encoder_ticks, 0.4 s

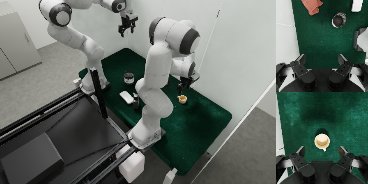R joints -11 3 17 -156 -21 156 73, 392 -270 114, -1 -14 -99, -100 5 0, 85. L joints -1 -41 0 -153 0 113 46, 333 297 358, 3 1 -100, -100 3 -3, 85. Camera -456 -681 1079, 45 49 -75, 74 -68 0
1918,2077,2245,276,1812,3817,2876,85,2037,1576,2046,304,2048,3335,2569,85

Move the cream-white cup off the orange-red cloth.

done
